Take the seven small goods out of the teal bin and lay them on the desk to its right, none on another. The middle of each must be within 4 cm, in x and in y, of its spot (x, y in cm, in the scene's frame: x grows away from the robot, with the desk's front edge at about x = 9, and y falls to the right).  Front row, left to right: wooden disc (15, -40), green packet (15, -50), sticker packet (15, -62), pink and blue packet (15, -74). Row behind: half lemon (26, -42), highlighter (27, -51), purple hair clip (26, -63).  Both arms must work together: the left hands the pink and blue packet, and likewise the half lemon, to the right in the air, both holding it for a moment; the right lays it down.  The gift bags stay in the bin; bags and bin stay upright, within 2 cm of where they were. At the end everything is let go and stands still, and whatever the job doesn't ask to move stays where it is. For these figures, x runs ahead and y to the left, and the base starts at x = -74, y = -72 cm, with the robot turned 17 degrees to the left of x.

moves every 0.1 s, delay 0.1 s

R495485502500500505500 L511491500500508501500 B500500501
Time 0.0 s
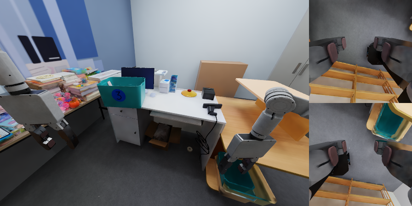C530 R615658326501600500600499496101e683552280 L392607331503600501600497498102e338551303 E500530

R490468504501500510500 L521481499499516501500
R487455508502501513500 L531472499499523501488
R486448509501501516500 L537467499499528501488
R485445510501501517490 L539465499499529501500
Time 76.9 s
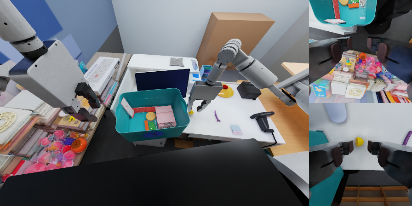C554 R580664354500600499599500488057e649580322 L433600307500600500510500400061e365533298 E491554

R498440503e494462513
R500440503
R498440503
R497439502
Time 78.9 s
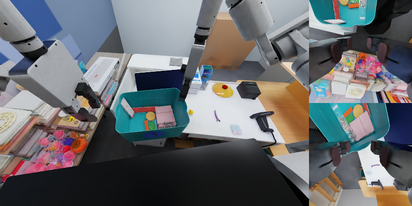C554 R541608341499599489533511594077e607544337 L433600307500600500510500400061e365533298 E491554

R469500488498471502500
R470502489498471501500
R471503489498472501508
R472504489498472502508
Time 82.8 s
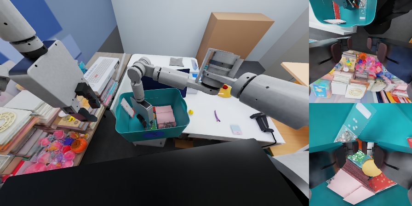C554 R486681322506599485431515571022e559572325 L433600307500600500510500400061e365533298 E491554

R491501505
R489500505500501500500
R488500505
R487500506500502500500
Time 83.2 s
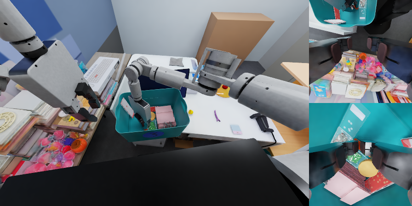C554 R482681324506599485431515571021e555571323 L433600307500600500510500400061e365533298 E491554

R487500506
R488500505500501500500
R488499503500502502500e492532493
R492501501e495525495 L501502500
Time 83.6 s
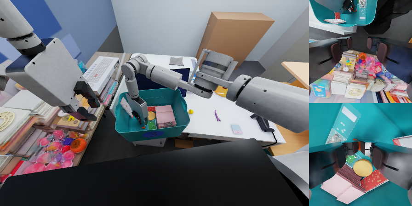C554 R478680328505599487433513573022e550572319 L432599307500600500511500401061e366532298 E491554

R494501495
L500497500
L500497500
hold
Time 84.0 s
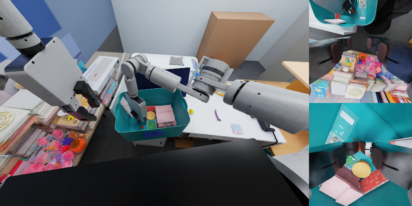C555 R474682327503599486435513575022e548580316 L430602307500600500509500400061e363535299 E491554

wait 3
R502491500
R503483501
R501486502498505507513
R501491504495510513513
R504496506493513517521
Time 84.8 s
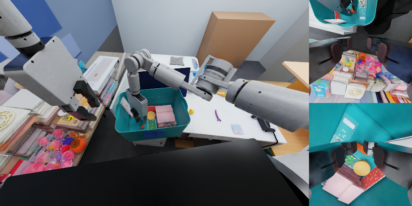C555 R474676327493598482438509578036e560586320 L430602307500600500509500400061e363535299 E491554

R503497505492516521519
R505499505492517521522e584551504
R506500505492517521517e580548491
R506500506492517521522
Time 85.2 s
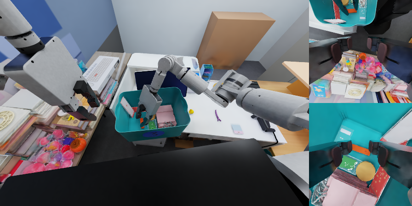C555 R474674329461589478455502589069e587604322 L430602307500600500509500400061e363535299 E491554

R506502505492517520517
R505502502493514518518
R506504501493513515512
R504510501496507508500
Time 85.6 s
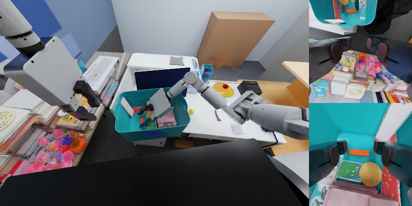C555 R474673331429568483480503598101e613623309 L430602307500600500509500400061e364535299 E491554

R504517500
R500509500
R500502500
hold
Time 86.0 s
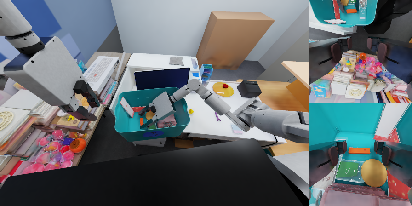C555 R475677331428567483480503598100e618627303 L430602307500600500509500400061e363535299 E491554

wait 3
R500501499
R500502499
R500503499
R499503499
R499503500501501500500
R500502499
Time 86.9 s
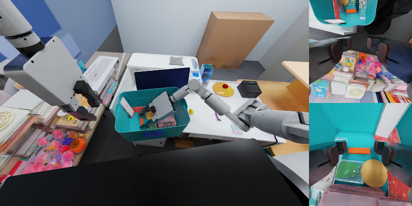C555 R475677331427567484481503598100e618627303 L430602307500600500509500400061e363535299 E491554

R500502498
R499503499501500501500
R499503499
R500503499
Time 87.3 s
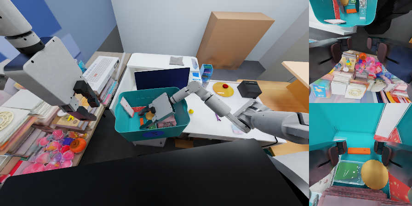C555 R474678330427566485482502598100e619628302 L430602307500600500509500400061e363535299 E491554

R500502499
R500502499
R500503499
R500503500
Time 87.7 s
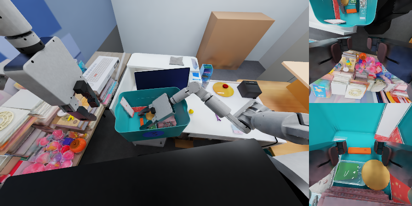C555 R474679330427566485482502598100e619629301 L430602307500600500509500400061e363535299 E491554

R500503500
R500502499501500500500
R500502499
R500503499
